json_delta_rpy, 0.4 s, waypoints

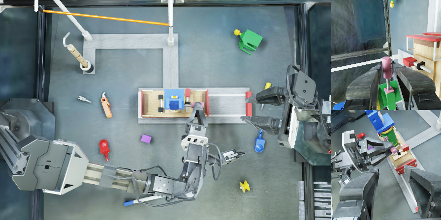R 50 -174 245, 10 83 -55, 90 -32 -31, 38. L 66 -69 153, 93 -20 -30, -30 3 -95, 12. Camera -3 4 857, 8 2 -100, 1 -100 -2

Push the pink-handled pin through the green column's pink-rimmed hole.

{"right": {"position": {"x": -0.2, "y": 0.2, "z": -0.3}, "rotation": {"roll": 0.1, "pitch": 0.1, "yaw": -0.6}, "grip": 0.66}, "left": {"position": {"x": -0.3, "y": 10.7, "z": -0.6}, "rotation": {"roll": 0.2, "pitch": -0.1, "yaw": 0.2}, "grip": 0.00}}
